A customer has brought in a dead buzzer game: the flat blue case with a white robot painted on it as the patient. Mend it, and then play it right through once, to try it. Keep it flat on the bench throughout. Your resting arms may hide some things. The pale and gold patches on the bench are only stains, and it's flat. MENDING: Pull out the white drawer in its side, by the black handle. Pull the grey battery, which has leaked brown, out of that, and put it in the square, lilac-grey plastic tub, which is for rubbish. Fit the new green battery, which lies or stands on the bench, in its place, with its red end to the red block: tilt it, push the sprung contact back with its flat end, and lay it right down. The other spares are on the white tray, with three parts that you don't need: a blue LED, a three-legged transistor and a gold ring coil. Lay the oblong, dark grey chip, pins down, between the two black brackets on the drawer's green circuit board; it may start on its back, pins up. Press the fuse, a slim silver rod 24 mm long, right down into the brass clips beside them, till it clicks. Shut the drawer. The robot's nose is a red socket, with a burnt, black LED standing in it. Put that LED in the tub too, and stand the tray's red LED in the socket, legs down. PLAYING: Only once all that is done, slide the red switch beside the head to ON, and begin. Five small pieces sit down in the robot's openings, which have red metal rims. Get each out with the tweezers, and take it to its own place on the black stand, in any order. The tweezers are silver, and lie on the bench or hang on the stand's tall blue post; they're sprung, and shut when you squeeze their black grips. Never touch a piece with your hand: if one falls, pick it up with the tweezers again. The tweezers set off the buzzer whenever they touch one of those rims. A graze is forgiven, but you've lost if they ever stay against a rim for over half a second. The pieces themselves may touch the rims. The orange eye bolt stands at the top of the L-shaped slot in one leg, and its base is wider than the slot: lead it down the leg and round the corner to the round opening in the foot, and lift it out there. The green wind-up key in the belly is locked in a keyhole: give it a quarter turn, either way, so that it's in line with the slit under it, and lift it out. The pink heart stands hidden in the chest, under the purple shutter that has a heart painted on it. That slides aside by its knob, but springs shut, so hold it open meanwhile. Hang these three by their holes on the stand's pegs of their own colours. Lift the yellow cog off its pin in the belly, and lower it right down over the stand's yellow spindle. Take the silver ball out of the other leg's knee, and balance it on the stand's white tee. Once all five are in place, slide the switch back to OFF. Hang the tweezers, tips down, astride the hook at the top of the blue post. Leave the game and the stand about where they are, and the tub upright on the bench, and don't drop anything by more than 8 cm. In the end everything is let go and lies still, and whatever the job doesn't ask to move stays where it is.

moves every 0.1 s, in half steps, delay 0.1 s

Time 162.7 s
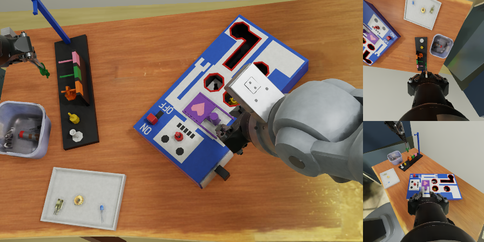C566 R479689327458581540568499573029e575576261 L397679358490592539402498481014e332577283

L498520500
L502516506
L504520502
L502512502
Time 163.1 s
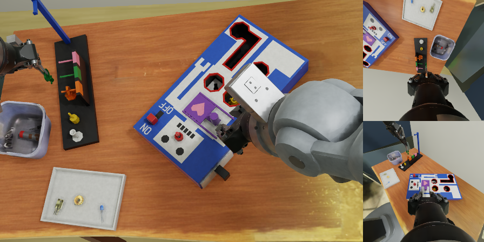C566 R479689327458581540568499573029e575576261 L397683358491592539402498481014e332579283

L504508502
L506508504
L510508503
L508508503
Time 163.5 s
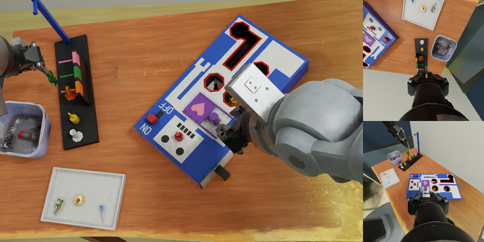C566 R479689327458581540568499573029e575576261 L398685358490592538402498481014e333580284

L508508503
L506506504
L502502504
L500500502
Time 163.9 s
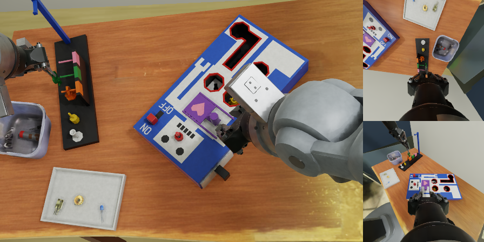C566 R479689327458581540568499573029e574577262 L400686358490592538402498481014e335581285

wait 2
R491516509 L506500502
R483528517 L508500501
R483528515 L510498501
R487522513 L508498501
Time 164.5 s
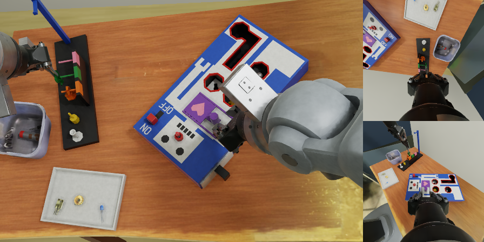C566 R477693329458581540568499574029e572579265 L401686358491592539402498481014e335581286

R489518511 L508500501
R489516511 L508500501
R492510507 L504500502
R494508504 L506500502
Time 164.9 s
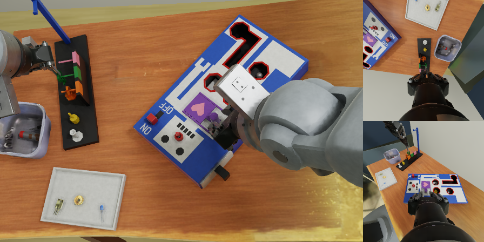C566 R475696331458581540568499574029e570581268 L402686359491592539402498481014e336581287

R494508506 L506500502
R492508507 L510502501
R496504504e500512500 L506500502
Re504510496 L506502500
